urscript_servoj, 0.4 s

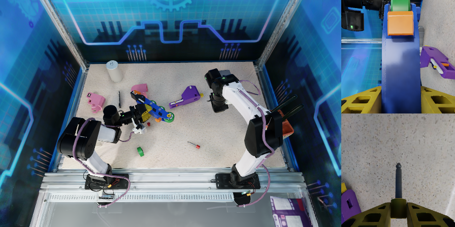R joints 19 97 82 -67 12 100, 330 -230 139, 18 -17 -97, -97 -17 -15, 14. L joints -11 95 21 71 58 90, 300 103 160, 36 -93 -3, -4 2 -100, 33. Camera -164 -8 951, 49 1 -87, 0 -100 -2
servoj([0.3284, 1.6989, 1.4269, -1.1765, 0.2178, 1.7421]) # right
rq_move(216) # right
servoj([-0.1890, 1.6589, 0.3717, 1.2438, 1.0171, 1.5648]) # left
rq_move(166) # left

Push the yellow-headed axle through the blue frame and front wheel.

servoj([0.4103, 1.6880, 1.5717, -1.3002, -0.0386, 1.8032]) # right
rq_move(255) # right
rq_move(203) # left
